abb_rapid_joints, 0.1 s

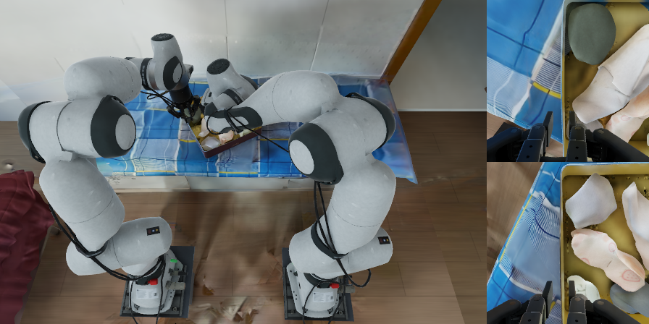R joints 7 15 26 -119 -18 131 -75, 498 8 286, 5 -10 -99, 88 48 0, 22. L joints 16 16 -24 -116 1 123 -37, 548 198 292, -14 -7 -99, 47 -88 0, 22. Camera -163 -43 1238, 48 1 -88, 2 -100 -1
T_ROB_R: MoveAbsJ [7.1,15.4,26.3,-119.4,-18.2,131.1,-74.5], vmax, fine, tool0;
T_ROB_R: g_MoveTo 22.2;
T_ROB_L: MoveAbsJ [16.4,16.2,-23.7,-116.2,1.2,123.1,-36.6], vmax, fine, tool0;
T_ROB_L: g_MoveTo 22.2;

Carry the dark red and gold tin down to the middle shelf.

T_ROB_R: MoveAbsJ [7.8,18.3,25.5,-121.4,-20.9,135.1,-71.6], vmax, fine, tool0;
T_ROB_R: g_MoveTo 21.8;
T_ROB_L: MoveAbsJ [15.8,18.4,-23.1,-118.8,2.2,128.0,-37.2], vmax, fine, tool0;
T_ROB_L: g_MoveTo 21.7;
